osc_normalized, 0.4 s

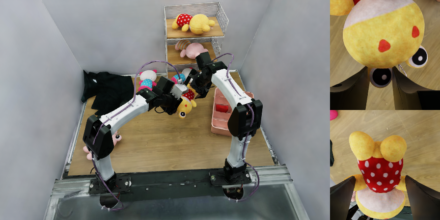R 410 -143 209, 40 24 -89, -44 -80 -41, 81. L 323 -42 187, 37 -55 -74, -83 -55 -1, 31. Camera -192 12 935, 56 -1 -83, -6 -100 -3

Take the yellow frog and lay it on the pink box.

[0.034, 0.036, -0.108, 0.019, -0.015, -0.014, -1.00, 0.001, 0.005, -0.002, 0.000, 0.000, 0.000, 1.00]
